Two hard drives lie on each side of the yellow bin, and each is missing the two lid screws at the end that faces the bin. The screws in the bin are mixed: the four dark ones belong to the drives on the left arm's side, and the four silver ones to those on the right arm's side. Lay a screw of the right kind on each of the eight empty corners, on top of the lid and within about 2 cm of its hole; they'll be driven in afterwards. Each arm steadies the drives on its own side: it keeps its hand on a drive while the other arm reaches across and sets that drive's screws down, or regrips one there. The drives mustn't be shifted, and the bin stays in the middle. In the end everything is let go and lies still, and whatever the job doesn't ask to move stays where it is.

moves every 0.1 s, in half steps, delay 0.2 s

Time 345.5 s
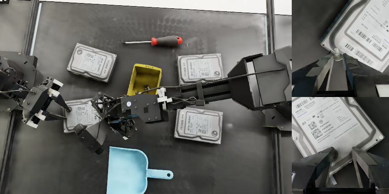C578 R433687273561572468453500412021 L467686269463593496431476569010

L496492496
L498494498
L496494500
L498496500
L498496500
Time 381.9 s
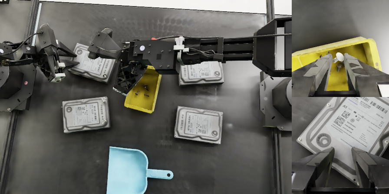C578 R439687320567571522531501405021 L483675305481598507546502589013

R494506498 L432526578504500526490
R496504500 L447534555503500520490
R496504498 L465532526503500514490
R494506498 L476528507503500510490
R496504500 L484514501
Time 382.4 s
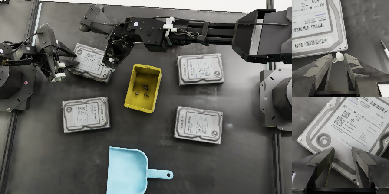C578 R439687320567571522531501405021 L470683323464593511546507589013

R494506498 L492506498
R494506498 L494500496
R496504500 L494496496
R496504500 L496496496
R494506498 L496498496
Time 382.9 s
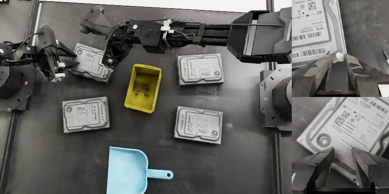C578 R439687320567571522531501405021 L469685324462592511545508589013

R494506498 L496496496
R496504500 L496498496
R496504500 L498498496
R496504500 L498498496
R496504498
R494506498
R494506498
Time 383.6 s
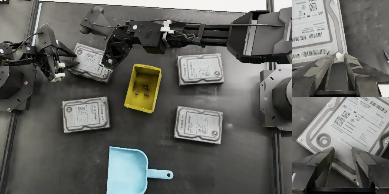C578 R439687320567571522531501405021 L468685323461592511545508589012

R496504500
R496504500
R496504500 L498502498
R494506498 L496508498
R496504498 L496508498
R494506498 L498508498
R496504498 L498504500500500500514
R496504498 L498504500500500498508
R494506500 L498504502500500498505
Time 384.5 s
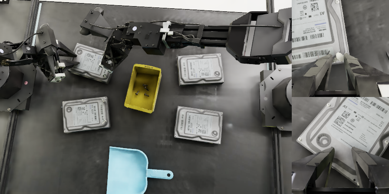C578 R439687320567571522531501405021 L468685323461591511545508589013

R494506498
R496504498 L496498500
R496506498
R494506500
R494506498 L500484500
